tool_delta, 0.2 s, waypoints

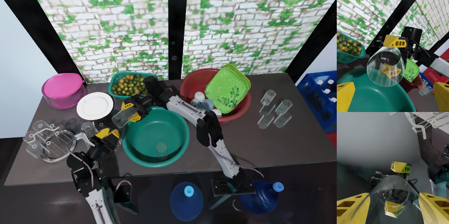R -217 710 488, -84 13 -52, 34 87 -34, 57. L -272 692 382, 48 -8 88, 66 -63 -42, 93. Camera 995, -2 82 57, 100 3 0

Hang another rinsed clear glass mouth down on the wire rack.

R500500500500500500459 L501491526501500500501
